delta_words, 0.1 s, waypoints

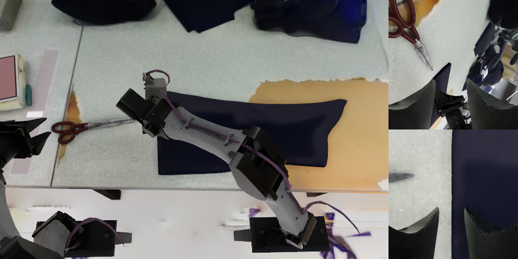R -87 806 334, -7 84 54, 100 4 8, 33. L -380 696 274, 10 60 80, -4 -80 60, 40. Camera 852, 4 93 37, 100 -4 0

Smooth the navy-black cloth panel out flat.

R right 6 down 31 near 8 tipnear 1 cw 1 tipright 3 open 1 L up 1 away 1 tipaway 0 close 1
